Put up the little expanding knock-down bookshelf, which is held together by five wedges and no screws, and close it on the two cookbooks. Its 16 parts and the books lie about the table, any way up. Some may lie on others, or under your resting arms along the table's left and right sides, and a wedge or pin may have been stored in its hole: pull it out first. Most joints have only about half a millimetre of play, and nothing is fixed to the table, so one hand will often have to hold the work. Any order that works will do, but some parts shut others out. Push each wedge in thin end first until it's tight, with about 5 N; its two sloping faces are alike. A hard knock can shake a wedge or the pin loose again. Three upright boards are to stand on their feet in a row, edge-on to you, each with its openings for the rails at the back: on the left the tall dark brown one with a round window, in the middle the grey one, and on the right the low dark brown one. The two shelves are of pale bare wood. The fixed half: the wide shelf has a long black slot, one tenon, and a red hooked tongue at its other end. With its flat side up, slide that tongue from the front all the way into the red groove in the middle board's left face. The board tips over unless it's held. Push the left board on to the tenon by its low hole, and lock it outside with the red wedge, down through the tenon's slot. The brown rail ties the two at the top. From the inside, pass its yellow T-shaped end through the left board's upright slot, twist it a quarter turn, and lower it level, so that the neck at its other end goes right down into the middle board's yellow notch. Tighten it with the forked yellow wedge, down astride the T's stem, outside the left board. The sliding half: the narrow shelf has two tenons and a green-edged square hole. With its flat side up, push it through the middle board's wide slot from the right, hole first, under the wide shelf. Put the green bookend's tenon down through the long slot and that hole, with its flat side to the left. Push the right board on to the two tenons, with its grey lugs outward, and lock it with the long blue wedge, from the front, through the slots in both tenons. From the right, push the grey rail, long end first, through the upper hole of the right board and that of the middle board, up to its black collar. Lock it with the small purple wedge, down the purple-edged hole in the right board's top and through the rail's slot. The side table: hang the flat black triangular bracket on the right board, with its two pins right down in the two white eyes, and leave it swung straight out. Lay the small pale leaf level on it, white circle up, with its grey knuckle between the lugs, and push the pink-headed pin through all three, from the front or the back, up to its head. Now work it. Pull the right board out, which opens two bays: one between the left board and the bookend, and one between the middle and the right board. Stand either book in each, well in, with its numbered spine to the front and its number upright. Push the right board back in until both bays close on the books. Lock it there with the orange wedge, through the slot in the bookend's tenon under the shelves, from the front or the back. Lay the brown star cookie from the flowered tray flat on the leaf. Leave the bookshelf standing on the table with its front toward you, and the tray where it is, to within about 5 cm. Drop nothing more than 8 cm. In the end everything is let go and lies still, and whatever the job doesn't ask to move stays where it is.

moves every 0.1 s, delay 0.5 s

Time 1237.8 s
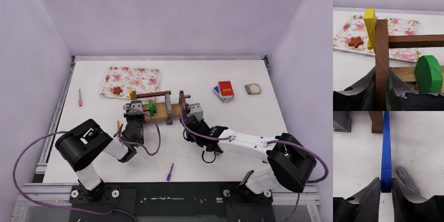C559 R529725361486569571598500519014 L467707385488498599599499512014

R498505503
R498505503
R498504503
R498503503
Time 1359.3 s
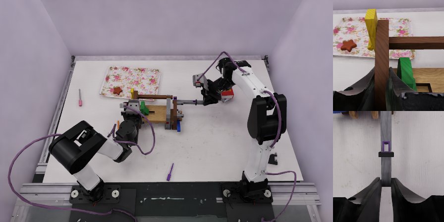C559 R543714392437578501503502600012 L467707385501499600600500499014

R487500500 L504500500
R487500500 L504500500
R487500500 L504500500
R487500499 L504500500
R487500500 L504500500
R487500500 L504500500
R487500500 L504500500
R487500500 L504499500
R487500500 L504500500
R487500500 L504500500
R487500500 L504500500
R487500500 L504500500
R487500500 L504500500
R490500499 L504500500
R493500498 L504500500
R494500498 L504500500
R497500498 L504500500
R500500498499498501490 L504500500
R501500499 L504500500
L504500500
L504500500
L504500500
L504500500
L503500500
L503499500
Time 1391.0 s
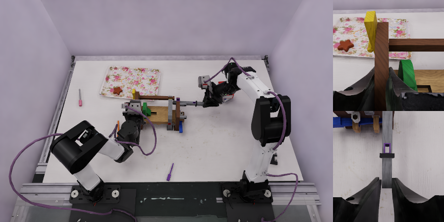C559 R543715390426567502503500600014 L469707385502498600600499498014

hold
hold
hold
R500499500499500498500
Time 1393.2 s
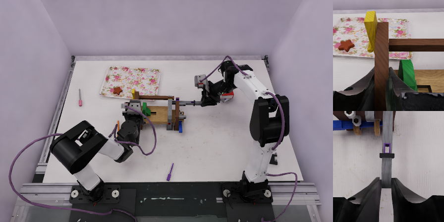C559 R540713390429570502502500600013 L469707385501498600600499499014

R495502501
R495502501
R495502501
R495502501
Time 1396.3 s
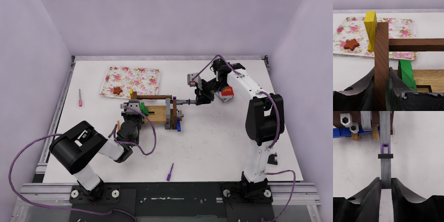C559 R534714393432573502505501600013 L466707385497498600600500503014

R461498491499494507500 L510500499500504499490
R460497491499493508500 L511500499500505499490
R459497490499493508500 L511500499500505499490
R462498489499493508500 L512500500500505498490
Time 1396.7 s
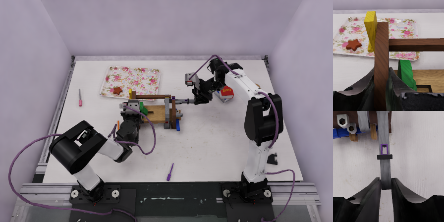C559 R533714393434575505507500600013 L465707385496498600600501504014

R465499489498493508500 L512500500500506498490
R465499488498493508500 L513500500500506498490
R465498488498493508500 L513500500500506499490
R465498488498493508500 L513500500500506498490
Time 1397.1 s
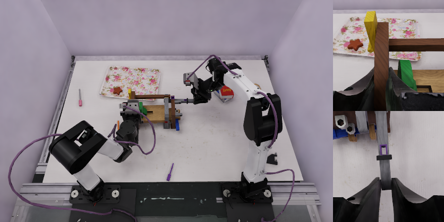C559 R532714394435576505508500600014 L465707385495498600600501505014

R465498488498493508500 L513500500500506498490
R465498488498493508500 L513500499500506498490
R465498488498493508500 L513500500500506499490
R465498488499493508500 L513500499500506498490
R465498488499493508500 L513500500500506498490
R465498488499492508500 L513500500500506498490
R466498488499492508500 L513500499500506498490
R465498488499492508500 L513500500500506498490
R465498488499492508500 L513500500500506498490
R465498488499492508500 L513500500500506498490
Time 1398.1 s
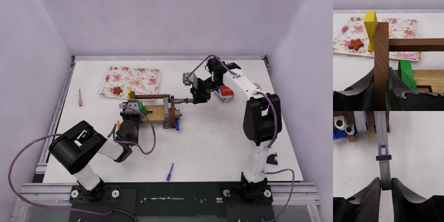C559 R532714394435576506509500600014 L464707385495498600600501505014

R500500500500500500500 L513500499500506498490
L513500500500506498490
L513500499500506499490
R498500499 L513500500500506498490
R498500499500498500500 L510500500500505499490
R498500499500496500500 L507500500500503500490
R498500500500495500500 L503500500500502500490
R498500500500493500500 L500500500500501500490
R498500499500494500500
R498499500500491501500
R499499500500489501500
R498499500501490501500
R498499499501493502500
R499499498501495503500
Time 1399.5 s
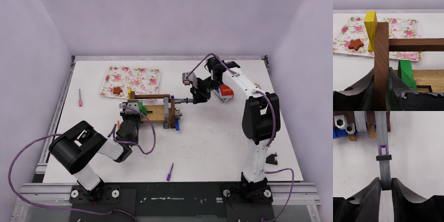C559 R532714394436577504507501600014 L464707385495498600600501505014

R498498499501496503500
R498498499501497503500
R498498499500498503500
R498498499
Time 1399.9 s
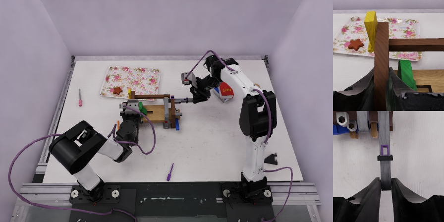C559 R532714395437578499501502600013 L465707385495498600600501505014

R499499499
R499499499
R499499499
hold
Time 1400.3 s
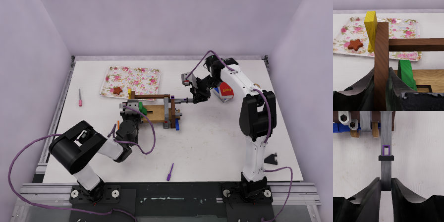C559 R532714395437578498498501600013 L465707385496498600600501504014

hold
hold
R500499499500499499500
R501499499
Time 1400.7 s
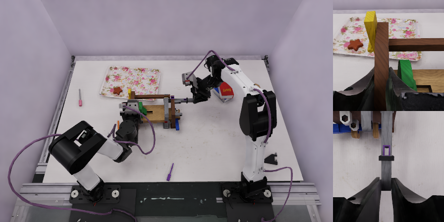C559 R532714395435576497497501600013 L465707385496498600600501504014

R499498499
R497497500500498498500
R495497500500499499500
R494497499
R493499498501500500500
R492500498
R491500499
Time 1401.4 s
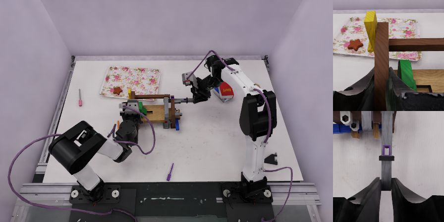C559 R532714395435576497497501600013 L465707385496498600600501504014

R490500499501499501500
R492501499500499499500
R496501500 L498500500
R495500500500501497500 L498500500
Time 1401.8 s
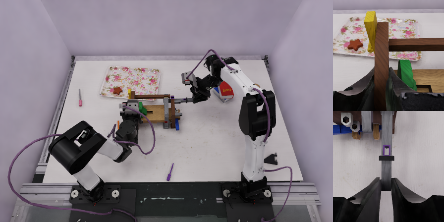C559 R531714395435576496496502600013 L465707385496498600600501504014

R496499500500502495500 L497500500
R498499500500503495500 L497500500
R500500501501504495500 L497500500
R501501501501504496500 L497500500
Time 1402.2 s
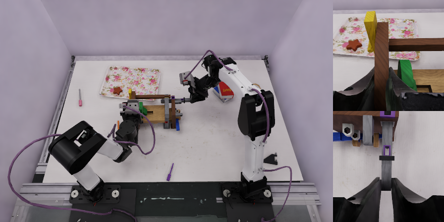C559 R528713395433574495494501600013 L465707385497498600600501503014

R500502501501504496500 L497500500
R498502501501503497500 L497500500
R497502501501502497500 L498500500
R498502501501502496500 L498500500
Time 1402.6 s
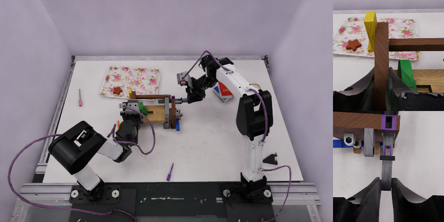C559 R525713394433574494493501600013 L465707385497498600600501503014

R500502501501502494500 L498500500
R500502501501502494500 L498500500
R500502501501502495500 L498500500
R500502501502502495500 L498500500
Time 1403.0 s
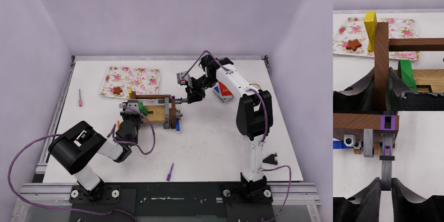C559 R525713394433574494494502600013 L465707385497498600600501503014

R501502501502502495500 L498500500
R502502502501502495500
R503502502501502494500
R503502501501502494500
R504502502501502495500
R505502502501502496500
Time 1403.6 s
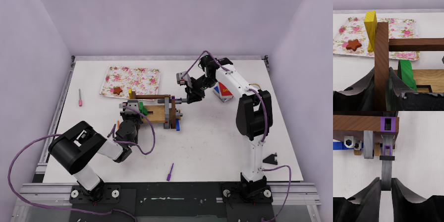C559 R524713394433574494494502600013 L465707385497498600600501503014

R505501502501501497500
R505501502
R505500502
R505500502
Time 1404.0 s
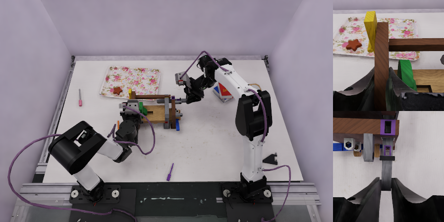C559 R524714394434575495495502600013 L465707385497498600600501503014

R505500502
R504500502
R502500502
R501500502501501500500
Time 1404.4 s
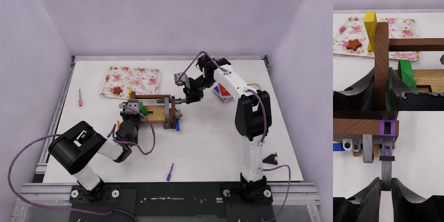C559 R523714394435576495495502600013 L465707385497498600600501503014

R497499501
R494499500
R492499500
R491499500
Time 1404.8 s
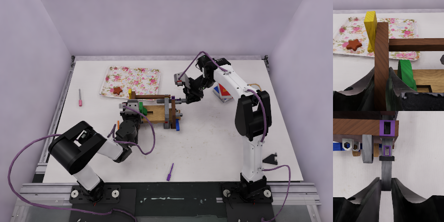C559 R523714394436576496495502600013 L465707385497498600600501503014

R490499500500501502500
R489499499500500503500
R487499500501500504500
R485499500501499504500
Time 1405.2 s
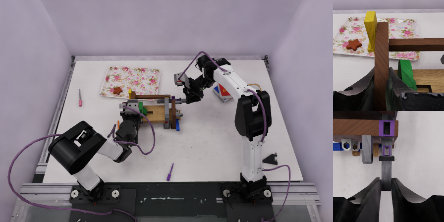C559 R524714394436577496496502600013 L465707385497498600600501503014

R484499500501498503500
R482499500501498503500
R481499500501498503500
R481499500500499503500
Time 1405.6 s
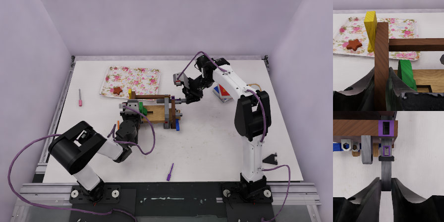C559 R523714394437578497497502600013 L465707385497498600600501503014

R487501500499500503500
R493502500498500503500
R493502500499500503500
R493502500499500503500
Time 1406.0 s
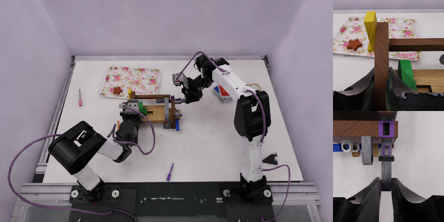C559 R522714394438578497497501600013 L465707385496498600600501504014

R493502500499500503500
R493502500499500503500
R493502500499500503500
R493502500499499503500
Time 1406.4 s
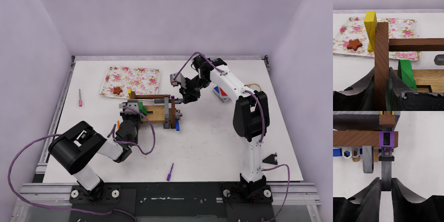C559 R520714394438579498497501600013 L465707385496498600600501504014

R493502500499499503500
R494502500499499503500
R495501500
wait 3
R498500501499500501500
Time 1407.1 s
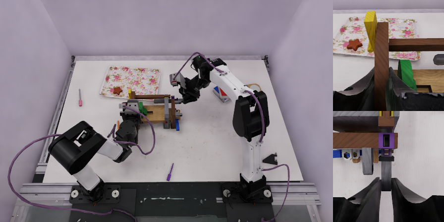C559 R520714394438578497497501600013 L465707385496498600600501504014

R498500502499501499500
R495500502500500499500
R493499501
R493499500
R492499499
R492499499
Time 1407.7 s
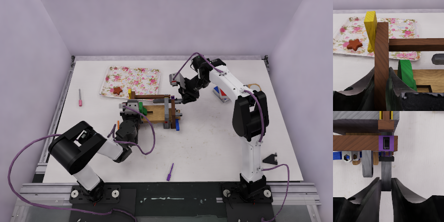C559 R519714394437578497497501600013 L465707385496498600600501504014

R492499499501500500500 L502500500
R492500499 L502500500
R492500499 L502500500
R492500499501499501500 L502500500
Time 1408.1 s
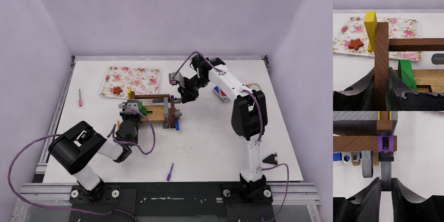C559 R518714395437577497497502600013 L464707385495498600600501505014

R494500499501499499500 L502500500
R496501499501500498500 L502500500
R496501499 L502500500
R496501499 L502500500
R496501499 L503500500
R496501499 L503500500
R496501499 L502500500
R496501499
R496501499
R496501499 L502500500
R496501499 L502500500
R496501499 L502500500
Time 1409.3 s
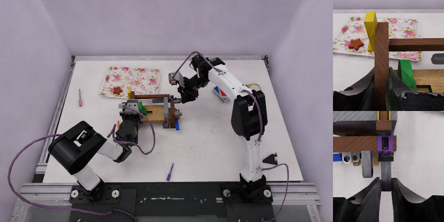C559 R518714395437577497498503600013 L464707385495498600600501505014

R496501499
R496501499
R496501499
R499500500501500499514
R502500501501500499507 L501500500
R506500502 L499500500
R516500503500502498500 L496500500
R517499503500502497500 L495500500
R518499503500503497500 L495500500
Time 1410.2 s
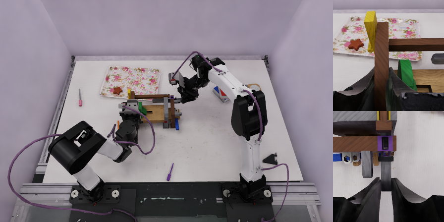C559 R518714395437577497498503600015 L464707385496498600600501504014

R518500503500503496500 L496500500
R518500503500503496500 L496500500
R518500503500503496500 L497500499
R518500503500503496500 L497500499
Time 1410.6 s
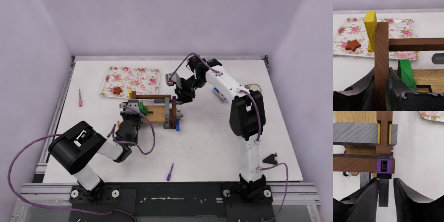C559 R514714394435576496496502600020 L465707385498498600600501502014

R517500502500502496500 L497500499
R515500501500502496500 L496500500
R511499501501501497500 L496500500
R508499501502500497500 L497500499
R505499501502500498500 L497500499
R503498501 L497500499
R502497500 L497500500
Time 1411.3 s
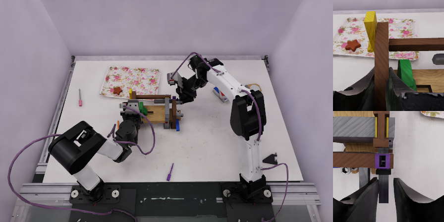C559 R516714394435576496498503600020 L465707385498498600600501502014

R501497500
R501497500
R499495501
R497494501
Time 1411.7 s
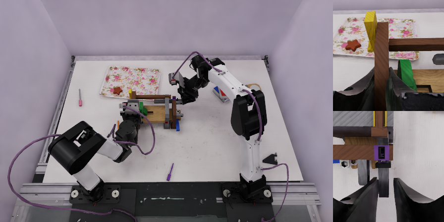C559 R518715395437577496498504600020 L465707385498498600600501502014

R497495500
R497497500
R497499500
R497500500
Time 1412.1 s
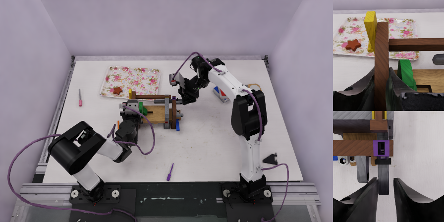C559 R520715395438578496499504600020 L465707385498498600600501502014

R497500500
R497500500
R499500498501499501495
R500500495502499501495
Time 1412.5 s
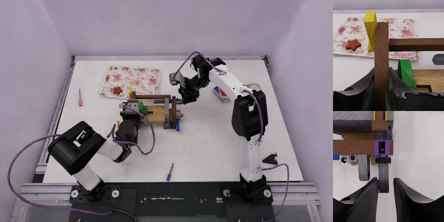C559 R520714395438578497499503600020 L465707385498498600600501502014

R500500496502499501495
R499498498502499501495
R498497501502499501495
R499500500501499500495
R499500500501499500495
R499500500501499500495
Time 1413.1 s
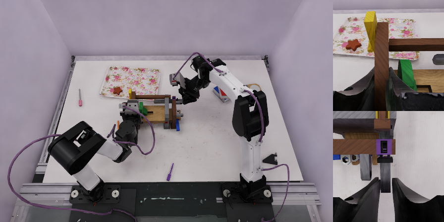C559 R520715394438578497499502600016 L465707385497498600600501503014

R498500499501499500495
R497500499500500500508
R496500499
R495500500
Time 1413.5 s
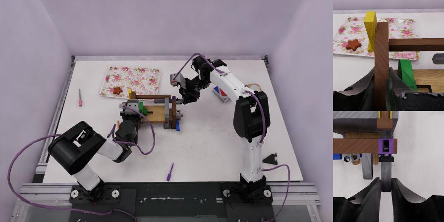C559 R520714394437578498499501600013 L465707385497498600600501503014

R494500500
R493500501500500500500
R492499501
R492499501
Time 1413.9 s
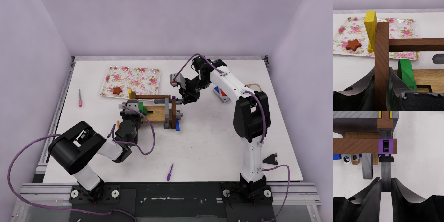C559 R520714394437578499498500600013 L465707385497498600600501503014

R495500501
R497500501
R497501501
R497501501
R497501501
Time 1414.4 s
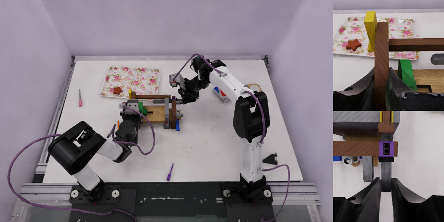C559 R519714394437578499497500600013 L465707385497498600600501503014

R497501501
R497501501
R497500501
R497500501
R498500501
R499500501
R499501501
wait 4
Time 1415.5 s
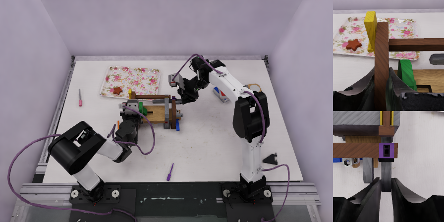C559 R518714394437578499498500600013 L465707385497498600600501503014

hold
hold
R499501500
R497500500
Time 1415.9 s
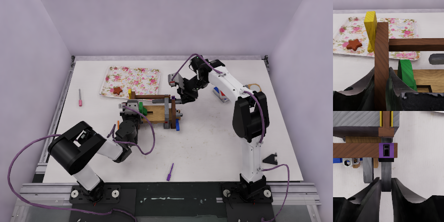C559 R518714394437578499498500600013 L465707385497498600600501503014

R497500500
R498500500
R498500500
R498500500
R498500500
R498500500
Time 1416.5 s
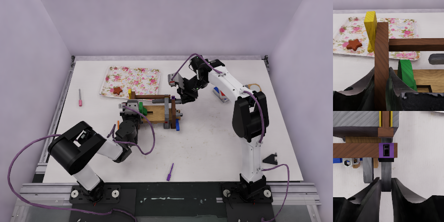C559 R518714394437578499498500600013 L465707385497498600600501503014

hold
R498500500
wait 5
R499500500501499501514
R499500500501499501509
R504500499500498501506
R512501495
R520501495
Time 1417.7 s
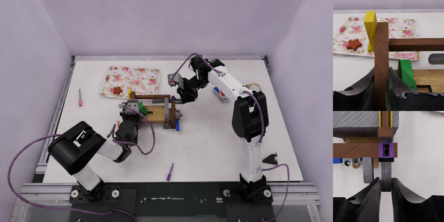C559 R518714394437578499498501600013 L465707385497498600600501503014

R524501495
R525501494498499498500
R526501494498500498500
R525501493498500497500
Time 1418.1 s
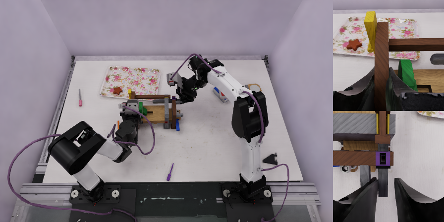C559 R516713395436577500497498600022 L465707385497498600600501503014

R526500493498500497500
R525497493
R525497493
R525496493
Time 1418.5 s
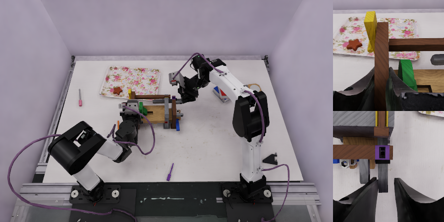C559 R518713395435576499497498600022 L465707385497498600600501503014

R525496493
R522495493
R519495492
R515495490
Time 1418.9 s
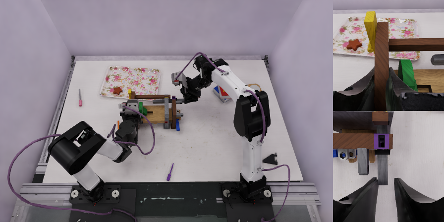C559 R521714396436577499497499600022 L465707385497498600600501503014

R513495489
R513495490
R513495490
R512495491
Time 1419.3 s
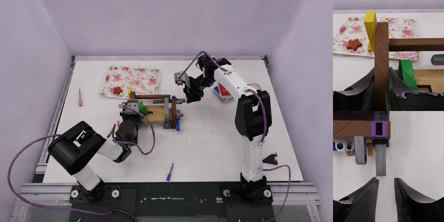C559 R524714396436577499497499600022 L465707385497498600600501503014

R509496494
R505499497
R502502499
R500504500
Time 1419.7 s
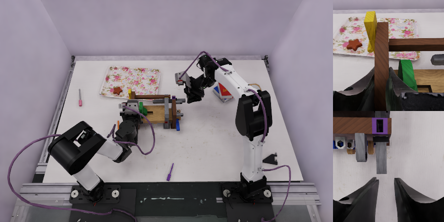C559 R525714396436577498497499600022 L465707385497498600600501503014

R500504501
R500503501
R500503501
R500503501
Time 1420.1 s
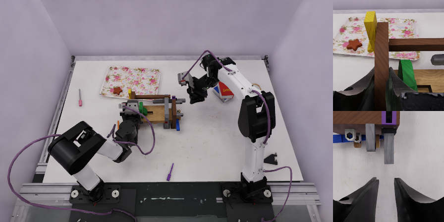C559 R528712394437577498496500600022 L465707385497498600600501503014

R500503501
R500503501
R500503501
R500503501
R511492497499499497528
R523482494497498494528
R518471492501494490520
R509463494506490487500
R491470484508485485500
R480479474508481483500
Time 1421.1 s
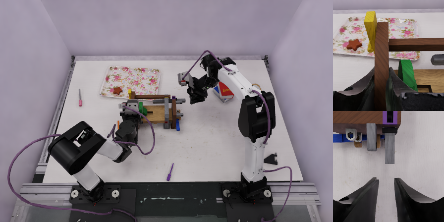C559 R528712394437577498496500600025 L465707385497498600600501503014

R473489462506480482500
R475490460506480483500
R486488471506486487500
R491485470507487488500
